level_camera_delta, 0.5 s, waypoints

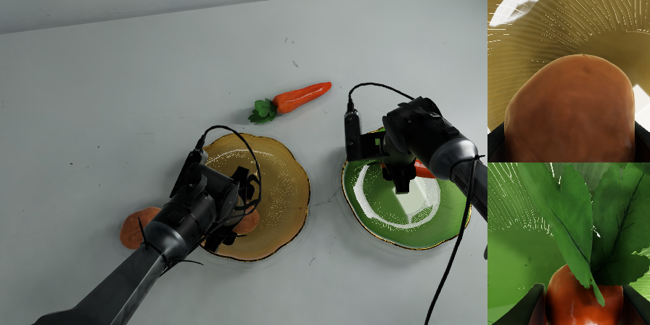R 283 708 272, 24 97 10, -1 -10 99, 39. L -18 706 172, 14 98 11, 38 -15 91, 55. Camera 750, 0 93 36, 100 0 0

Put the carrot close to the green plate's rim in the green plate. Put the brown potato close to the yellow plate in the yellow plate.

R500508497497500499461 L500508501500500500459
